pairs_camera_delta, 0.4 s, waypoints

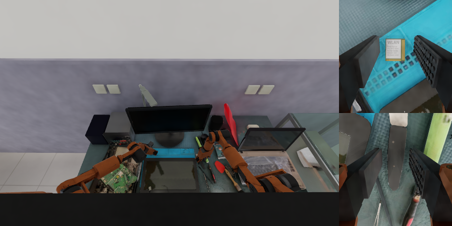R 219 331 1009, 0 64 77, 92 -30 25, 33. L -114 268 1054, 24 30 92, 83 43 -36, 41. Base. Camera 1009, 0 -64 -77

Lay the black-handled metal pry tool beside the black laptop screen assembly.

R: position x=+1 y=+4 z=+5 grip=-1 | L: position x=-1 y=+0 z=+1 rotation rx=+0.0 ry=+0.0 rz=+0.2 grip=-1
